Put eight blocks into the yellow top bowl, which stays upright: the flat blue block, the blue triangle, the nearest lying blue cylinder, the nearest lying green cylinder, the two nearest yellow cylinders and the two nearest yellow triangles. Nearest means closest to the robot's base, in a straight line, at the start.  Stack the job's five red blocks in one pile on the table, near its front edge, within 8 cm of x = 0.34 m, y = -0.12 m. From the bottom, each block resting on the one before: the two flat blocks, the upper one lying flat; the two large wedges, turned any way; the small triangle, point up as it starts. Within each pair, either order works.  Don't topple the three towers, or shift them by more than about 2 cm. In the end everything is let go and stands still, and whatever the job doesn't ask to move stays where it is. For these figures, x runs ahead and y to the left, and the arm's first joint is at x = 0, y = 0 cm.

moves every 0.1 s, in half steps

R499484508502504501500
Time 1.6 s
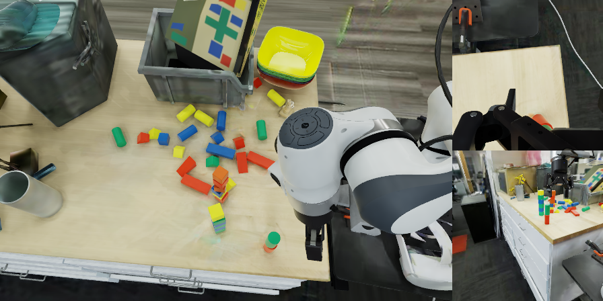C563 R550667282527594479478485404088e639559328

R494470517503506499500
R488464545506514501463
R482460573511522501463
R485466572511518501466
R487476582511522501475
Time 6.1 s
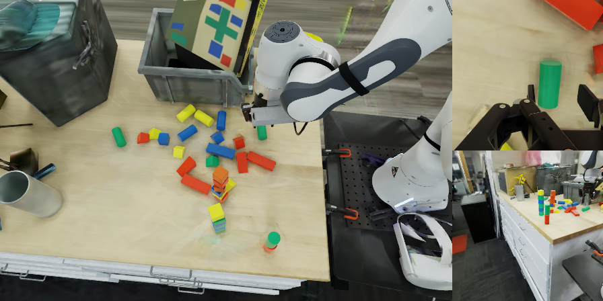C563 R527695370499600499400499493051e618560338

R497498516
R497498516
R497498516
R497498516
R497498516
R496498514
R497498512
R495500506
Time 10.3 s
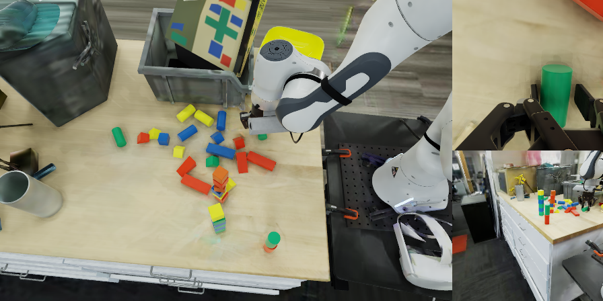C563 R527708372499600500400499493045e608563342

R505496498
R505496498
R505496498
R505496498
R503494499
R503494499
R503494499502500501460
R503494499500500500460
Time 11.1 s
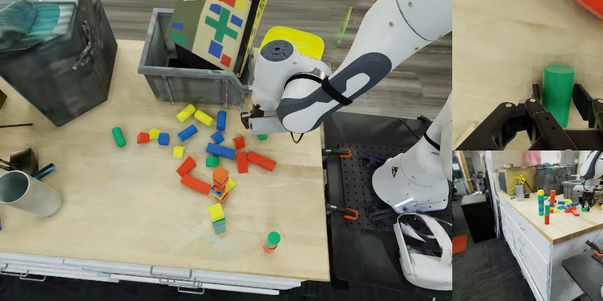C563 R527708372499600500400499493037e608563342

R503496499500500500460
R501496498500500500467
R501496498500500500471
R501496498500500500471
R501496498500500500471
R501496498
R501496498
R501496498
R501496498
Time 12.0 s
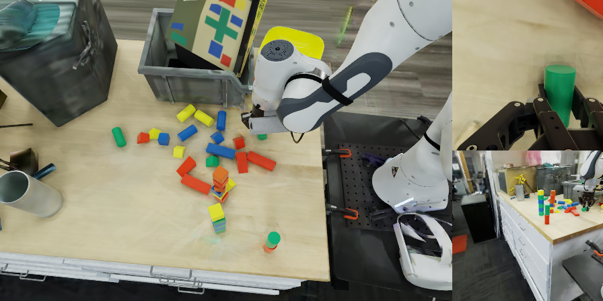C563 R527708372499600501400499493029e608563342

R501496498
hold
hold
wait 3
R503482499
R503462499
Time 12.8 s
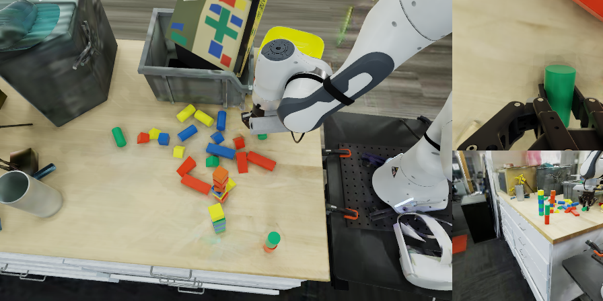C563 R527707372499600501400499493029e610563341

R501430503502494501490
R502406505504486502490
R504380520505474502490
R511362534505464502490
R519364559508456501490
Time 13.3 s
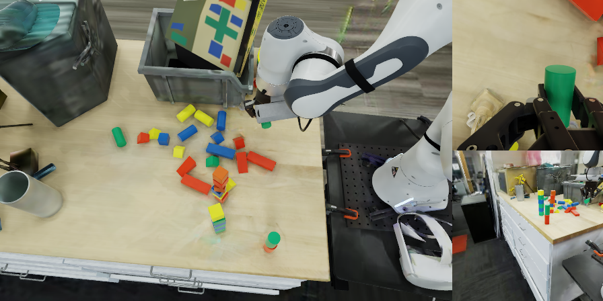C563 R528689375498600503402499483029e622559337

R525372580508450501490
R528404592508452501490
R529432597509454500490
R526456589507460499490
R523472590508460497490
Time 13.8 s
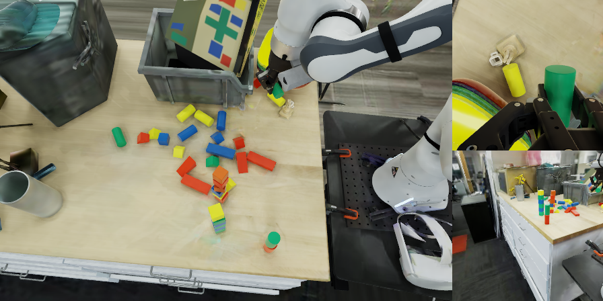C563 R534674388495600507408498460029e634558334

R521476593508458497490
R517480587508462497490
R519484592508462497490
R520486597510460498490
R516490591510462498490
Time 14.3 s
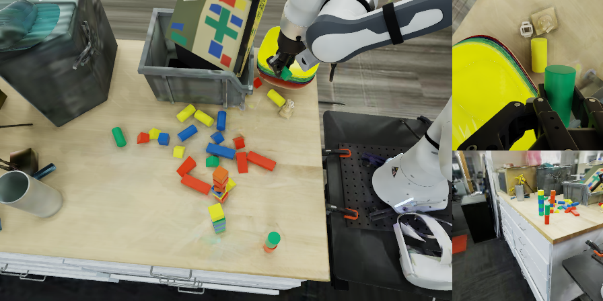C563 R541671403494599510421502439029e636558336

R515496597510462498490
R514502603512460499490
R511506602512464499490
R510516608512464499490
R511522611511464496490
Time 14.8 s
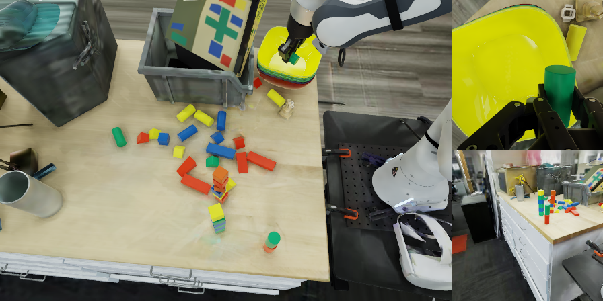C563 R547670417492599513435505425029e636559338

R511526615512462497490
R510534617512464497490
R510542617512464497490
R509544610511468496490
R504556598509470495490
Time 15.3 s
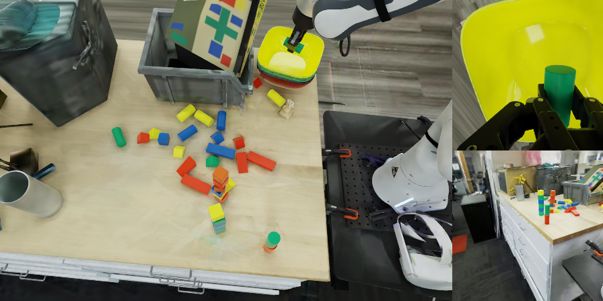C563 R552676432491598517451511414029e630559343

R497562584508474497490
R494562572507478499490
R490560557507484499490
R488554545504490500490
R485546537504494500490
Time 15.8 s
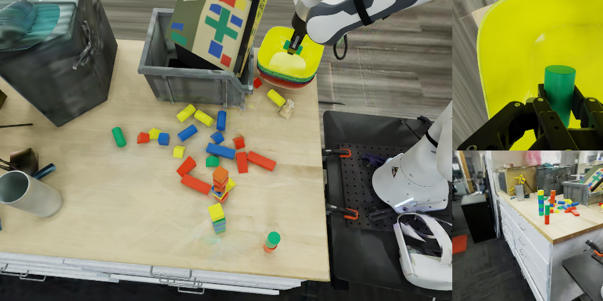C563 R554685439491598518459513410029e622561348

R485538533504494502490
R486530531504496502490
R487526529
R487526529
R487526529
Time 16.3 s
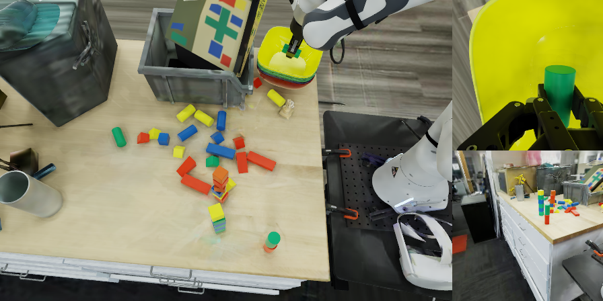C563 R554689440492598519460514409029e619562350

R488528527
R488524527
R488518525
R488514525
R487510525503496503514
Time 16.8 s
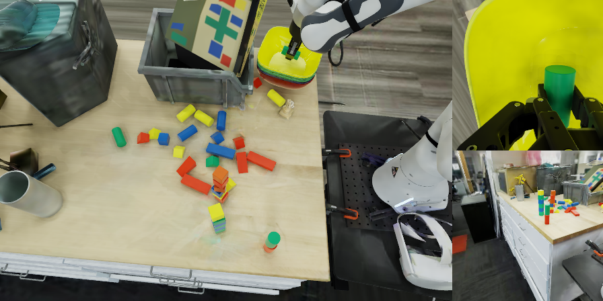C563 R554692440492598519460514409029e617562351

R487510525503496503512
R488510525504496502512
R489510524504496502506
R489510524
R489510524
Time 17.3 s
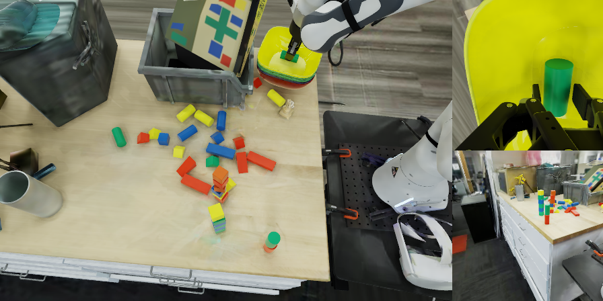C563 R554691440491598518460514409041e617562351

R489510524
R489510524
R490510522
R490508517
R491504509
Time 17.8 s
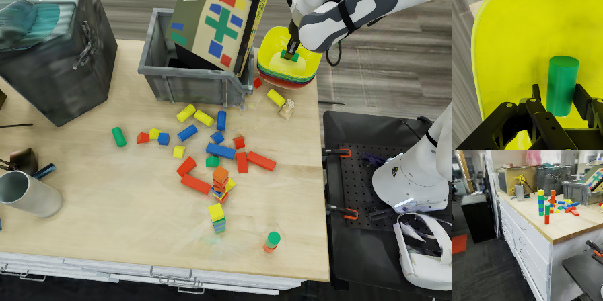C563 R553693442491598520461515409041e615563352

R493500506
R495498502
R497498503
R497498503
R497498503
R496498500
R496498500
R496498500
R497498501
R497498501
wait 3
R497480501
R497460501
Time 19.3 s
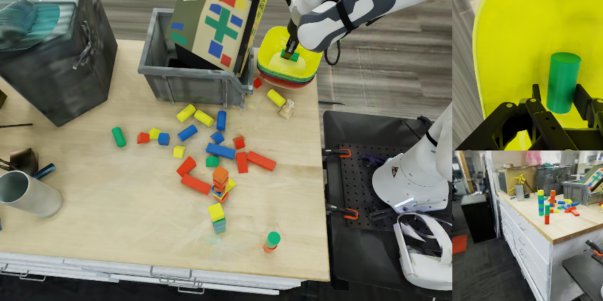C563 R552693443490598520461515409041e615563353

R499432497
R501408492
R496380474498502499500
R490362460498506499500
R472366432499508502510
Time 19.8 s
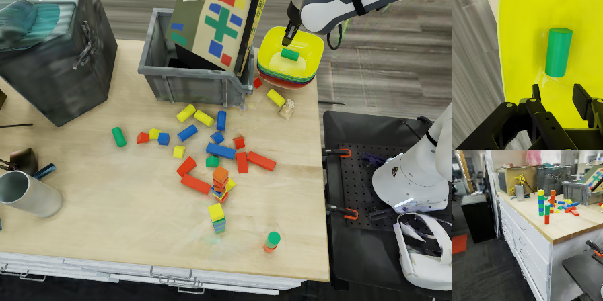C563 R548676443488597520461515409042e622561348

R457378412499510502510
R450412402500510500507
R450442402501510498500
R456464409501510498500
R473480433500508496500
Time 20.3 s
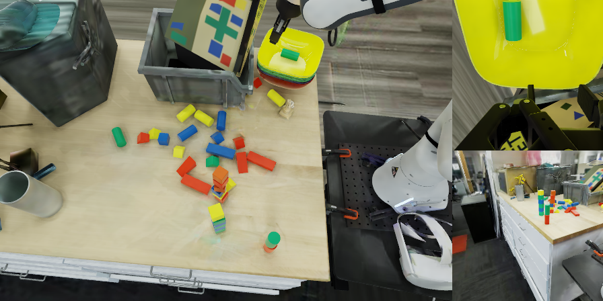C563 R536662428486597521458513410051e629559341

R477488435500508496500
R473492433502510496500
R464492424502510496500
R474492436502508496500
R473494433502508496500
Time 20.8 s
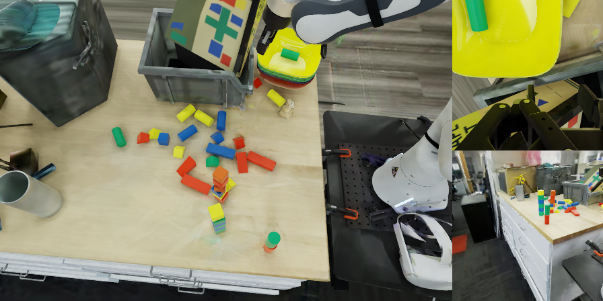C563 R527661418485597521455512411051e629559339

R473494435502510496500
R465494427503512497500
R475494440503510497500
R471494438503510497500
R466496439503510497500
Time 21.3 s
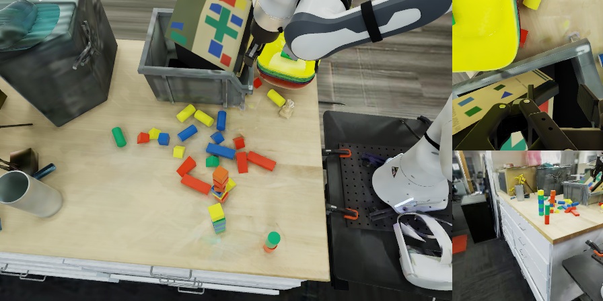C563 R518661405484596521452511413051e627559338

R460496433503510497500
R469498448503508497500
R464500448504510495500
R460502449504510495500
R452504441504512495500
